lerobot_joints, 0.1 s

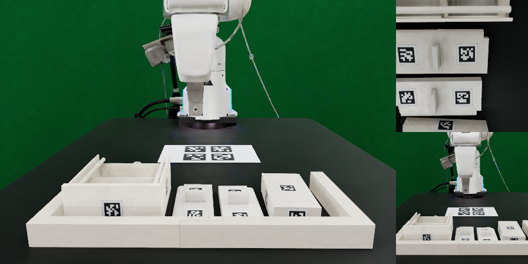R joints -22 18 20 -129 -12 146 -40, 538 -18 151, -1 0 -100, -100 -1 1, 79. Camera 999 -6 214, -97 -2 -23, -2 100 0
{"j1.pos": -22.2, "j2.pos": 17.9, "j3.pos": 19.7, "j4.pos": -129.4, "j5.pos": -11.6, "j6.pos": 146.5, "j7.pos": -40.3, "grip.pos": 99}

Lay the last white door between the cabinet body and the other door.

{"j1.pos": -22.1, "j2.pos": 18.2, "j3.pos": 19.6, "j4.pos": -129.0, "j5.pos": -11.7, "j6.pos": 146.6, "j7.pos": -40.1, "grip.pos": 100}
